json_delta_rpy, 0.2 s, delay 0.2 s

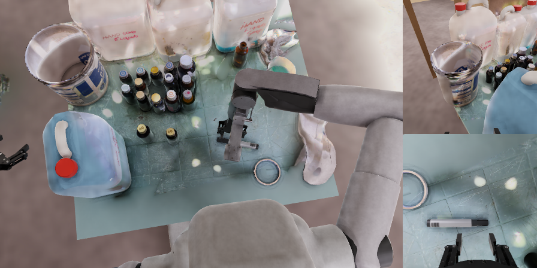R 336 -66 117, -18 9 -98, 36 93 2, 42. L 364 527 301, 71 -40 -58, -50 -87 -2, 70. Camera 121 63 1099, 23 -4 -97, -16 -99 0

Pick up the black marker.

{"right": {"position": {"x": -5.2, "y": -19.5, "z": -9.2}, "rotation": {"roll": -0.4, "pitch": -1.3, "yaw": 12.4}}}
